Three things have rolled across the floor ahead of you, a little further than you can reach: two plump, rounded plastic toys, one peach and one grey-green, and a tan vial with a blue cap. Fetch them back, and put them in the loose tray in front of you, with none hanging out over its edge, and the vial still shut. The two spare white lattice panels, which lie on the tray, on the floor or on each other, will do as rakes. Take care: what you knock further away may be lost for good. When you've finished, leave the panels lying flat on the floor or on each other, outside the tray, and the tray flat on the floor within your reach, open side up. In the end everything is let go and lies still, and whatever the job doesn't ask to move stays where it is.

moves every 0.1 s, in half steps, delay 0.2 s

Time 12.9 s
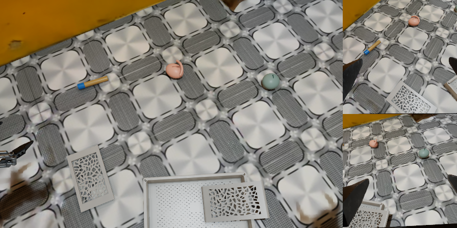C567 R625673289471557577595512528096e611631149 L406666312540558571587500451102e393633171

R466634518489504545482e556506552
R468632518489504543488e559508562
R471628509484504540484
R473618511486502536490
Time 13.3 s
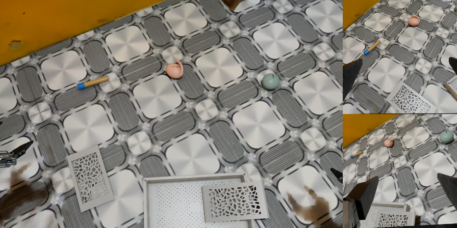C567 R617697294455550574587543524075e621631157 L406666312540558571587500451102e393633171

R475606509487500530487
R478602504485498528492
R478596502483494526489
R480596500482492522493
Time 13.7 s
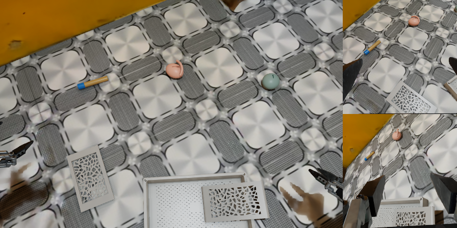C567 R611719296444544570574565518059e630637171 L406666312540558571587500451102e393633171

R481594496480490518491
R479594492478486517494
R481588490475482513494
R483586488473478511500
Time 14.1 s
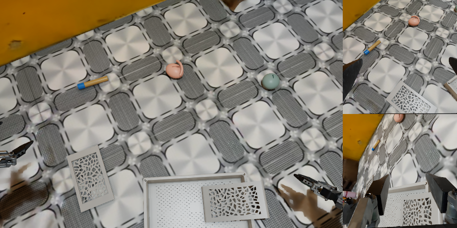C567 R606738294432544559561578513048e634647185 L406666312540558571587500451102e393633171

R484576482472472505500
R487572477472468499500
R487564475470466497500e501526604
R487564475470466497500e494524613
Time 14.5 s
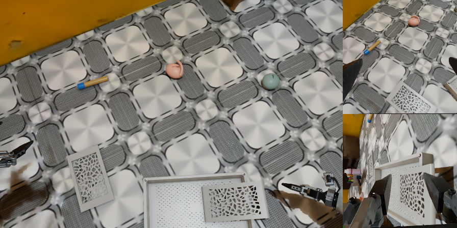C567 R601755289420549534555583508043e633659201 L406666312540558571587500451102e393633171

R489556475474470497500
R490548483478476498500
R495532489486484500500
R498520496492490499500
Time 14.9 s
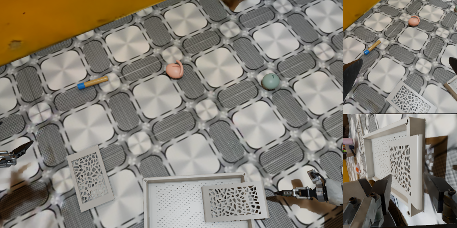C567 R598767282416554504554584504043e631664220 L406666312540558571587500451102e393633171

R504510496496496498500e501492528
Re506490517
R505504493
R504502498
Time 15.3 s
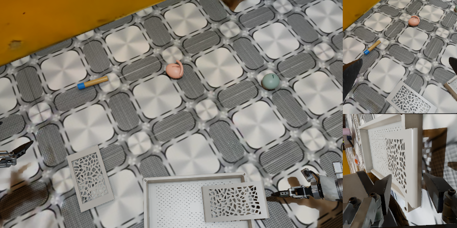C567 R596770281416554497554584503043e629666228 L406666312540558571587500451102e393633171

hold
hold
R490508499
R480514498500500502500
R461522494499500506500
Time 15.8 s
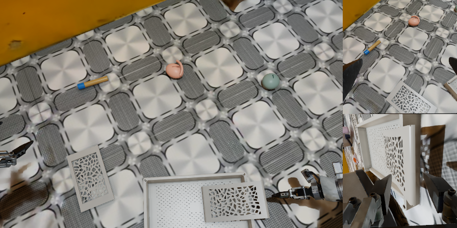C567 R597771281416555496555584503043e629666229 L406666312540558571587500451102e393633171

R451528493499500506500
R451530489499500506500e486514516
R455528491e486512518
R468524487498496502500
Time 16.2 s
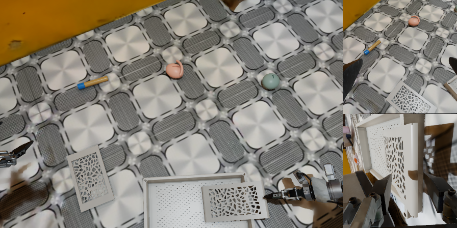C567 R590775281415552497552586502043e626669230 L406666312540558571587500451102e393633171

R475514495
R488508497498500502460
R496502498498500500460
R498500498500500500469
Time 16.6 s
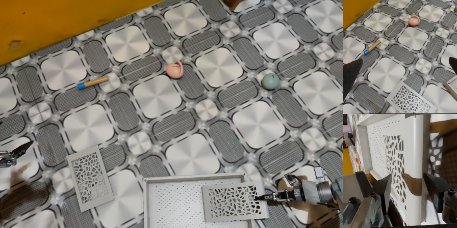C567 R584779279414550496550587503037e624671232 L406666312540558571587500451102e393633171

R498502500500500500483
R502504498500500498483
R502504498500500498484
R500504498
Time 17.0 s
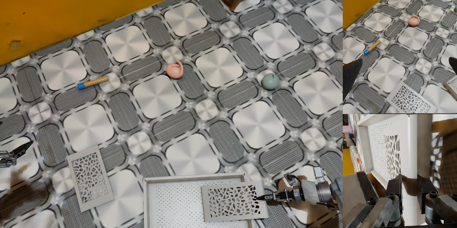C567 R583779279413549496549587502017e624671232 L406666312540558571587500451102e393633171

R502504498
R502504498
R502504498
R502504498
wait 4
R502484498498500504490
R504468498499500508490
R504452500499500512490
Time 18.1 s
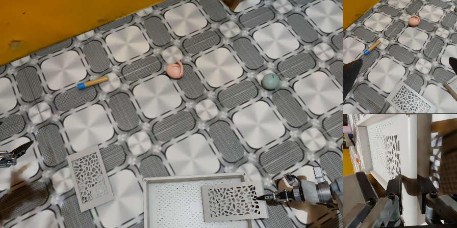C567 R583779279413550496550587502017e624671232 L406666312540558571587500451102e393633171

R500444504500500514485
R499438506500500516487
R501432506502500516489e534442539
R506428499500496514491
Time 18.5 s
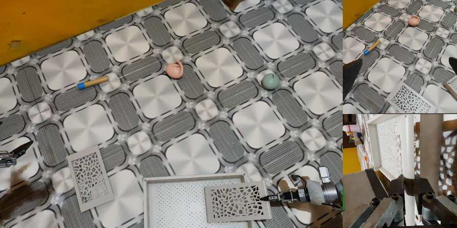C567 R584771279410544496544590501010e627667232 L406666312540558571587500451102e393633171

R502420498498494516491
R494416517501492510491e527428545
R493422529500488502491e527432527
R483420568506488483491
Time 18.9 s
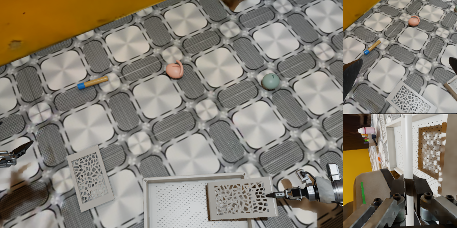C567 R586758280407538496538593502009e634654239 L406666312540558571587500451102e393633171

R476418593511486469491
R465408602513484470491
R460416595511482475491
R466426580509484475491
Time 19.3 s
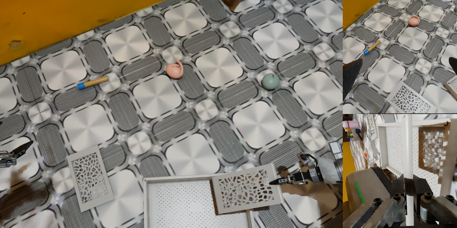C567 R587748292418556488555583507009e639637243 L406666312540558571587500451102e393633171

R478434571507484471491
R480434571507484469491e455368600
R480436575506482467491
R485432586510478463491
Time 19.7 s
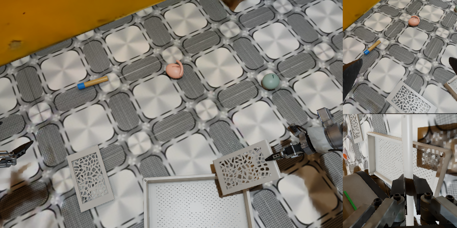C567 R583737309434573485571568518009e636616258 L406666312540558571587500451102e393633171

R489432598512478460491
R494434611516474460491e375394592
R507440618518472460491e372418578
R522452624520470462491
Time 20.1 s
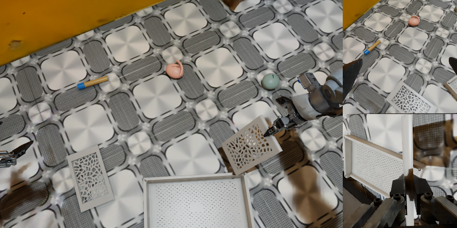C567 R581726328461590484584543535009e619593277 L406666312540558571587500451102e393633171

R528460626522468465491
R534474623525464471491
R537484621523462475491
R549498613522462481491
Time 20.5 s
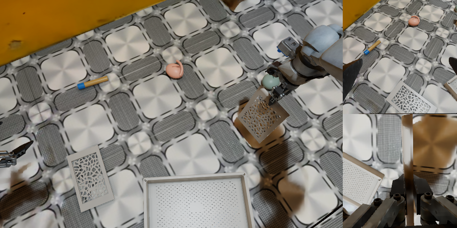C567 R588717355492599494580510559009e599584290 L406666312540558571587500451102e393633171

R555504613524462483491
R564512606525462485491
R562514604523460487491
R565516598521462488491
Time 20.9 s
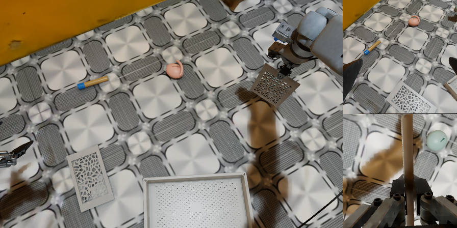C567 R600717380507599514559485580009e592591295 L406666312540558571587500451102e393633171

R563516594519464488491e515588508
R551514577515470490491e517586504
R535512563514478496491
R522506540510486497491
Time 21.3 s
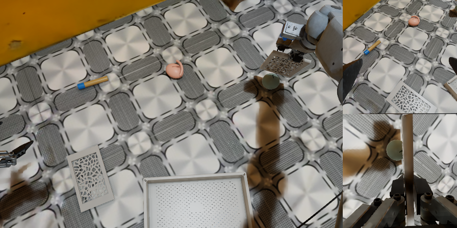C567 R614720401511594532530466589009e591605298 L406666312540558571587500451102e393633171

R515504525506490497491
R503502510
hold
R493502493
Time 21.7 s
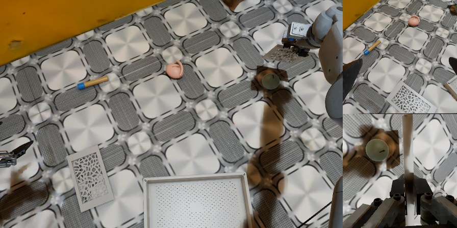C567 R619721410510591541520458589009e592616298 L406666312540558571587500451102e393633171

R493502493
R493502493
R494500497
R496500498
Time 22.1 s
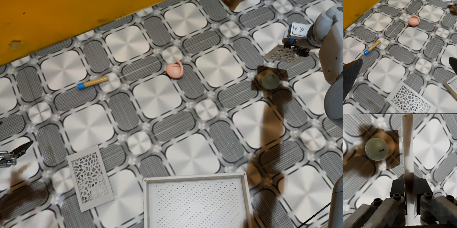C567 R619721409510591540520459589009e592617298 L406666312540558571587500451102e393633171

hold
hold
hold
hold
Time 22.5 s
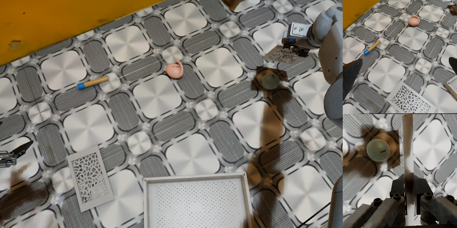C567 R619721409510591540520459589009e591618298 L406666312540558571587500451102e393633171

hold
R500516502502500500491
R500534502504502500491
R500570498508502499491
R500596496510500499491
R496600482506500499491
R495590476506500499491
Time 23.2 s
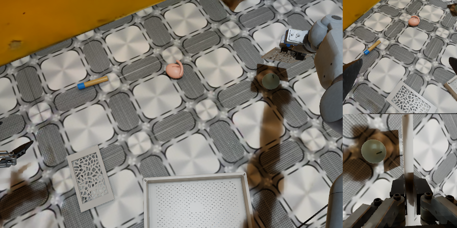C567 R619729411511589545520454587009e591622298 L406666312540558571587500451102e393633171

R491548469494500503491e513516493
R491522451480502504491
R486490449479504508491
R483478439475500507491
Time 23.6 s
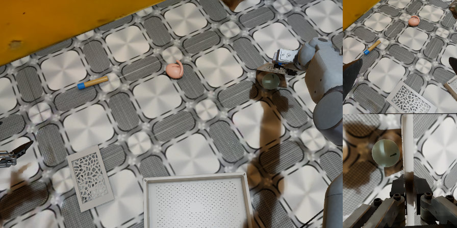C567 R618743405511590543519456588009e592628297 L406666312540558571587500451102e393633171

R486480427474500505491
R485486421478500504491
R482494411482500504491e552434476
R480496408486500504491e559436469
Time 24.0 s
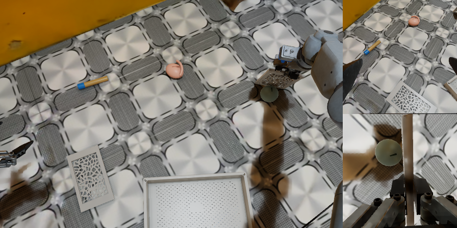C567 R615740392507596527522472593009e596619296 L406666312540558571587500451102e393633171

R464498409495500507491
R464500409
R469504403
R473504400
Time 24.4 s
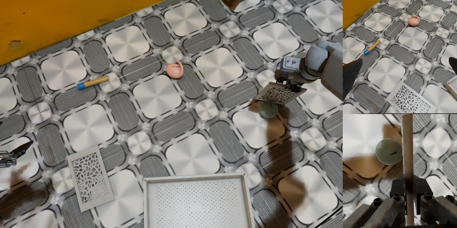C567 R612738375506598521523478595009e606606291 L406666312540558571587500451102e393633171

R474502410e551474454
R477502418e551484454
R476502442
R478500462
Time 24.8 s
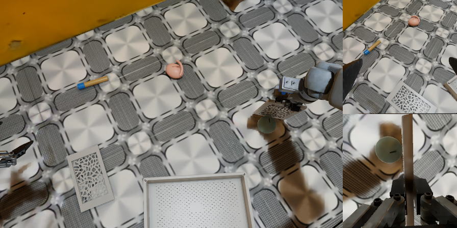C567 R609739357506598520522479595009e615598283 L406666312540558571587500451102e393633171

R490498483
R497500492
hold
hold
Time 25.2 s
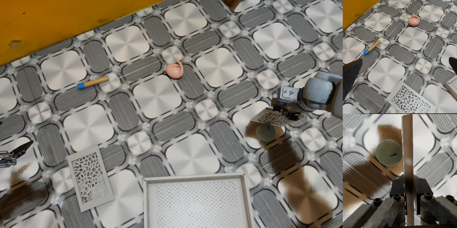C567 R605739351505598520522479595009e619596279 L406666312540558571587500451102e393633171

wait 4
R498484504502496502491 L508508499500502496500
R495468509505492506491 L516516500499504490500
R489442513513484509491 L530532499496506480488e487472505
R483426514517476512491 L540544500493508477488e479466512
R466434500522470516491 L549568493491510471478
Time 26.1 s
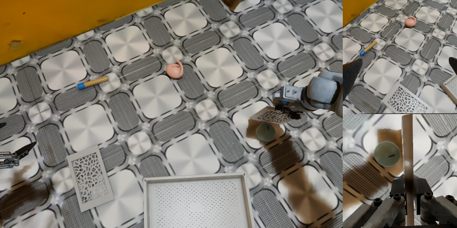C567 R605734352502597523518477596009e621594276 L409668312545556570586495449100e392633171

R455448489526466517491e556494423 L560572495490512463485
R440470470526462521491e558514421 L566576495489514459478
R430478467527462523491 L566576497489514459485
R428484464529460523491 L564574495486514461481e464514558
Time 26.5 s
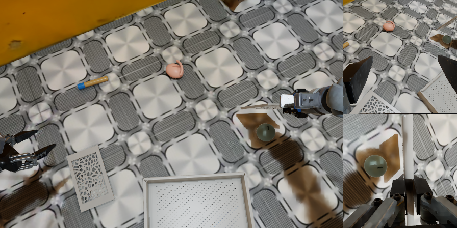C567 R598723352484591538499461592009e630590263 L420680311562547562578473443077e388631176

R431492459528460521491 L562570497484514464488e461514567
R435498455526462521491 L558564498482512468487
R433500453526460521491e524550465 L554560498481512470492
R435502455526462521491e521554474 L552550498481514472491
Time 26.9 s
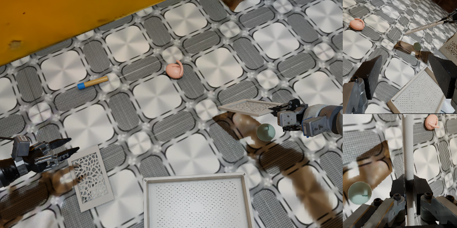C567 R583719346458577548480440578009e638595252 L434693311579533551561448440057e381635188

R435498461527462523491 L550548499479512474494
R438496463526462521491 L546542499479512476494
R442500464524464519491 L546540497480512478500
R440500464524464519491 L544536501478512480500
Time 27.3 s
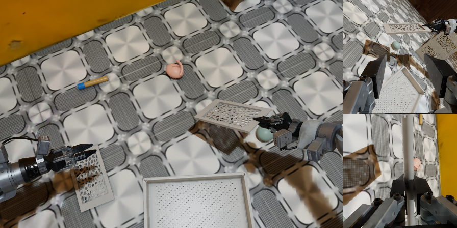C567 R569718337432558546471422555009e641604249 L445703310589522540543429443047e376640203

R442502466526464519491e489550531 L544534501476514481500
R442502464526464519491e484554536 L543530503478514480500
R438500465526464519491 L543528503476514481500
R436498465526462519491 L549532503474514479500
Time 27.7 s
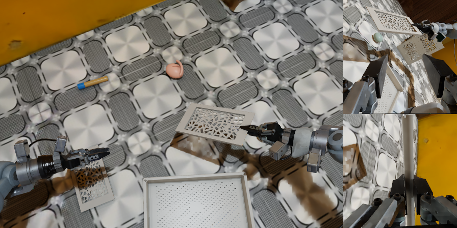C567 R557716328414539534471409530009e638613255 L455709309595513528526416453044e376647215

R436500465528460521491 L551532505473514477500
R440502468526462519491 L547530505474514479500e525548564
R444502470524466518491 L541528508476512482500e519534566
R455500479522474514491 L530524503483510488500
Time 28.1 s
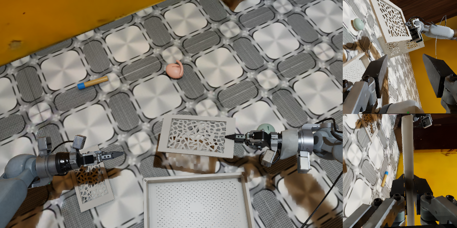C567 R543715320403520513480402503009e632623265 L465715309599502516507405468044e381660224

R464502482517478510491 L526520501487508489500
R475500489511484509491 L518514502489506493500
R479500492507488507491e490528503 L515510504491504495500e502498536
R490502497504494502491e501520492 L506506503e495490529
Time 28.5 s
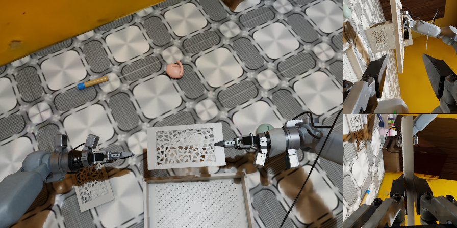C567 R535715315401510496491401486009e625630273 L471719309599494509496402480044e385666233

R496498504 L500506498
R500498504
hold
hold
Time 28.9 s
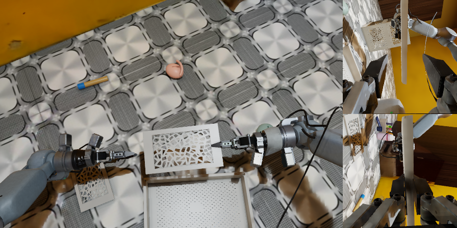C567 R533715314401509492493402483009e624633273 L473720310599492508494402483044e385666237

hold
L512500501
L525498503
L543494505
L555490506e502498520
L557488506e499494524
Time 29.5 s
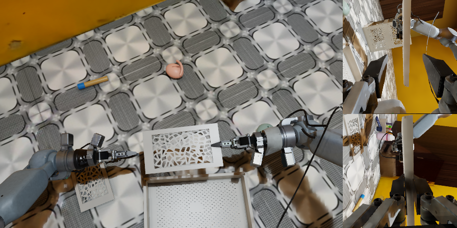C567 R533715314401508492493402483009e624633273 L475720310599494508495402483044e386666238

L552494500
L540494502
L530492501
L516496500500500498460e498494514
